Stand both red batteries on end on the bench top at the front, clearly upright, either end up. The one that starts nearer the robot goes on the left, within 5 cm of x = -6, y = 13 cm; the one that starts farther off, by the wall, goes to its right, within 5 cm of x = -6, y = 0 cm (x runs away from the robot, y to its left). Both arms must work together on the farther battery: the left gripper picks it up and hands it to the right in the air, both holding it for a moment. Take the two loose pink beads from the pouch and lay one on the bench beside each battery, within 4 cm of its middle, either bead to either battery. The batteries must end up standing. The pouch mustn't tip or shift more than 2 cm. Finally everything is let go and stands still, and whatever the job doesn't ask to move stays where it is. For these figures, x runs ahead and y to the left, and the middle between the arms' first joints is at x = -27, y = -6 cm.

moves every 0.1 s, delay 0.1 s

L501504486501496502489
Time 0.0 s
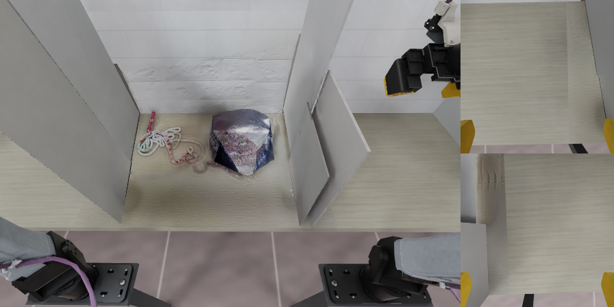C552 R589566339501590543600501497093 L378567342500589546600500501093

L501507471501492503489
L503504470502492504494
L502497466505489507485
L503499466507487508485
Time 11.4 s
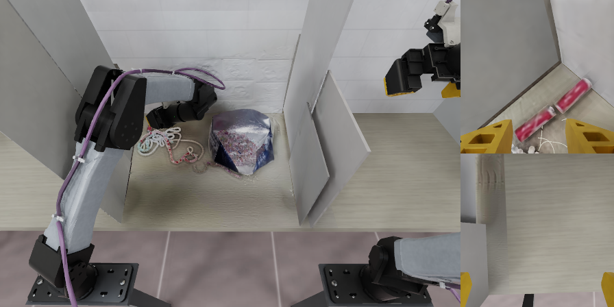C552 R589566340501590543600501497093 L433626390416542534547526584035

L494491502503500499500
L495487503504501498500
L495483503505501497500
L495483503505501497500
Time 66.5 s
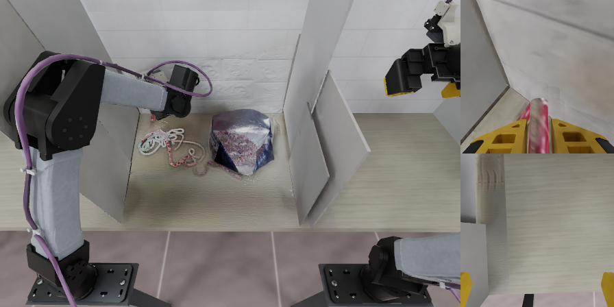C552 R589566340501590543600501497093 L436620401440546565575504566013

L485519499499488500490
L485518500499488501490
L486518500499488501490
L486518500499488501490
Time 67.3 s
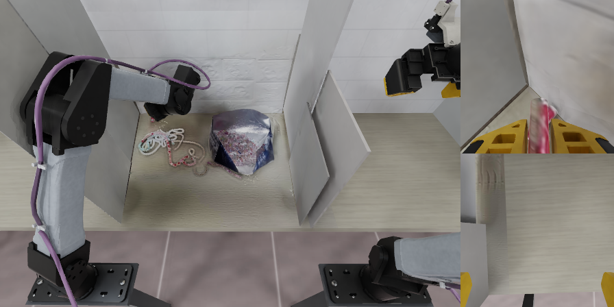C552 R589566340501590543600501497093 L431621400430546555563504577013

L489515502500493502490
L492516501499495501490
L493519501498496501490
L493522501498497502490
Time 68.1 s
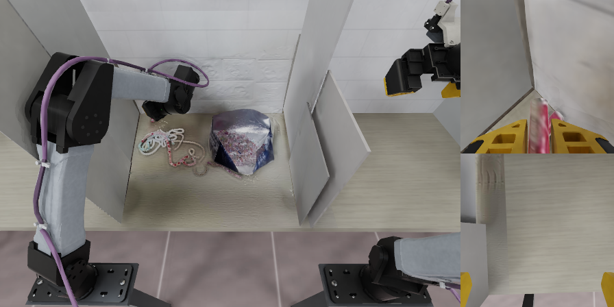C552 R589566340501590543600501497093 L429622400428546551560504580013

L494523501498497502490
L493524501497497502490
L494523501498497502490
L493525501497497502490
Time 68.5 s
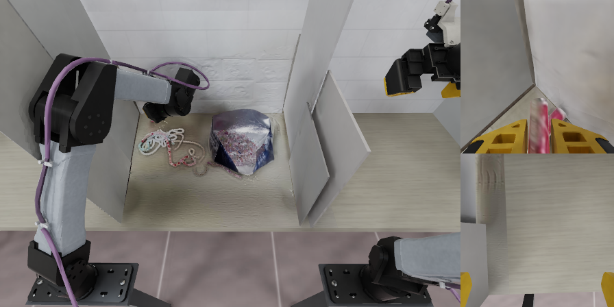C552 R589566340501590543600501497093 L429624399427546551560506580013

L494525501497497502490
L494524501497497502490
L494524501497497502490
L494523501498497502490
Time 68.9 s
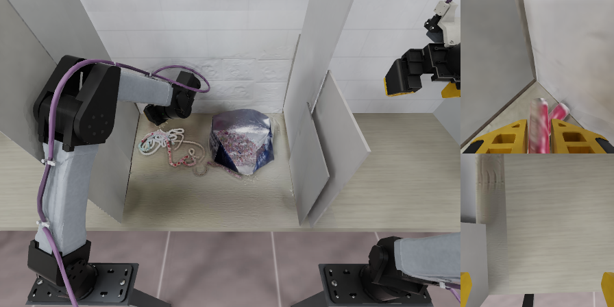C552 R589566340501590543600501497093 L429627399427547550560508580013

L494521502498497502490
L494522501498497502490
L494523501498497502490
L494522501498497502490
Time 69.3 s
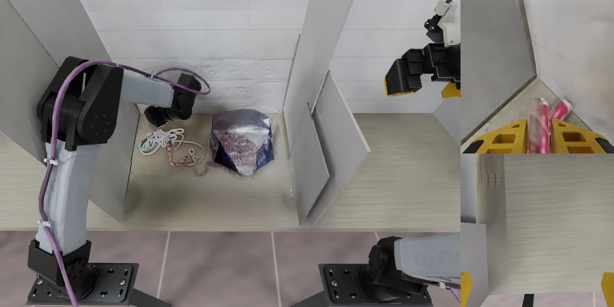C552 R589566340501590543600501497093 L429629399427547549559510580013

L494523501498497502490
L493524500498497502490
L493522501498497502490
L493523500498497502490
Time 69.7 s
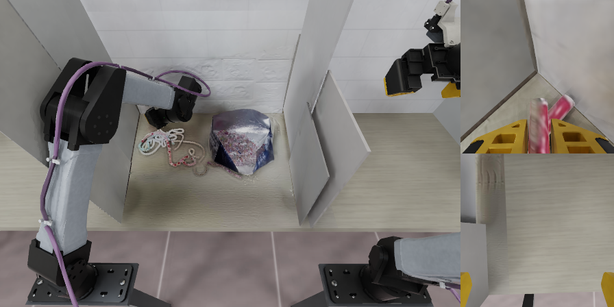C552 R589566340501590543600501497093 L429631398426547548559511580013

L493524500497497502490
L493523500498497502490
L493524500498497502490
L494526499497497502490
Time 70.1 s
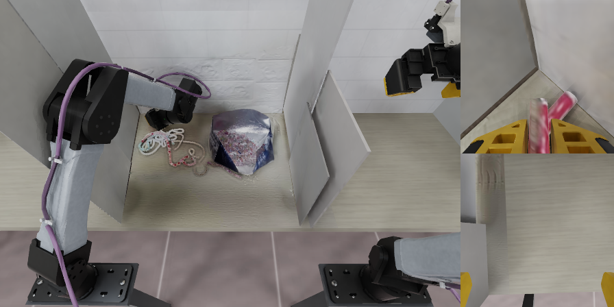C552 R589566340501590543600501497093 L428632398426547548559513580013

L494526499497497502490
L494526500497498501490
L500500500500500500490
hold
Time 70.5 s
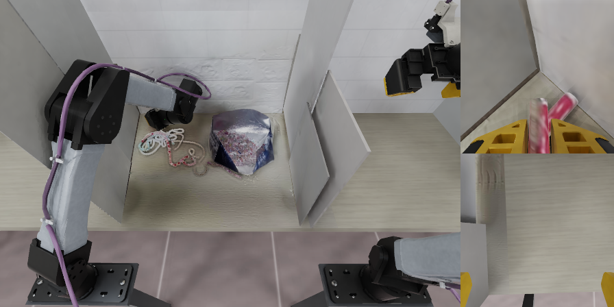C552 R589566340501590543600501497093 L428632398425546547558513580013

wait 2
L505508501498502495490
L510516501496504490490
L510515501496504490490
L509515501496503491490
L511515500496504493490
L514515499496504494490
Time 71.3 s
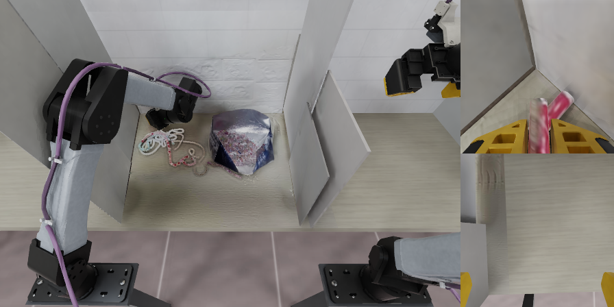C552 R589566340501590543600501497093 L429632399427548548560511579013

L517515499496505494490
L519515498496505494490
L522515498496506494490
L522515498496506494490
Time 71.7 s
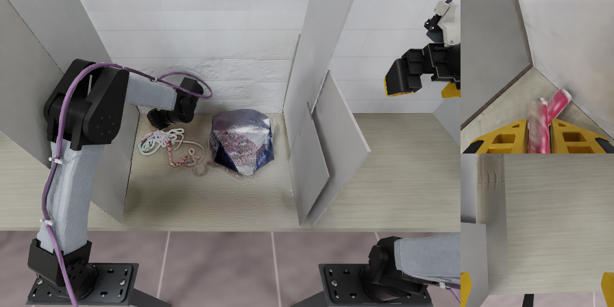C552 R589566340501590543600501497093 L431632398428549549561511579013

L521515497496506495490
L519515497496505495490
L516515497496504495490
L512515498496504495490
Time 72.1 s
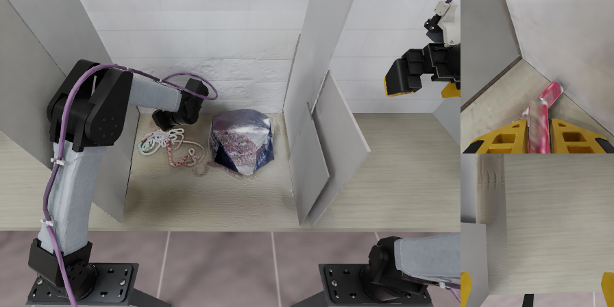C552 R589566340501590543600501497093 L435632398430549552564511576013

L507514498496503496490
L504513498496502497490
L498505498499499502490
L492498498501497507490
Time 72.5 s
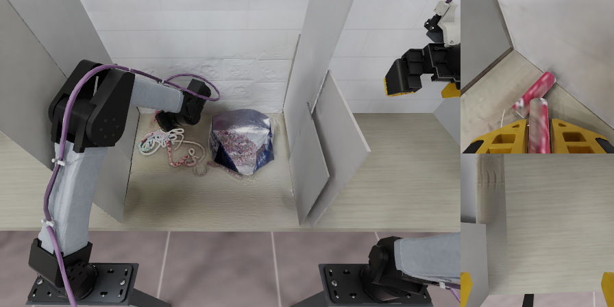C552 R589566340501590543600501497093 L438633398433552553566510575013

L493490499503497506490
L496483501505498504490
L499478502506499501490
L501471503507499500490
